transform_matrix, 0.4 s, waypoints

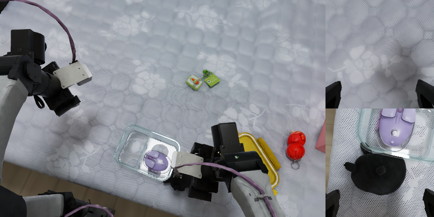R 200 -72 87, -5 43 -90, 99 12 0, 90. L 304 320 178, 31 -1 -95, -62 -76 -19, 78. Camera 81 -24 806, 37 11 -92, 28 -96 0
right matrix: -0.105 0.993 -0.052 0.200 0.894 0.117 0.432 -0.072 0.436 -0.001 -0.900 0.087; gripper: 0.090
left matrix: 0.723 -0.618 0.308 0.304 -0.648 -0.762 -0.008 0.320 0.239 -0.194 -0.951 0.178; gripper: 0.078

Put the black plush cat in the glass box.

right matrix: -0.117 0.991 -0.069 0.195 0.896 0.135 0.424 -0.055 0.429 -0.013 -0.903 0.025
left matrix: 0.723 -0.618 0.308 0.304 -0.648 -0.762 -0.008 0.320 0.239 -0.194 -0.952 0.178; gripper: 0.079
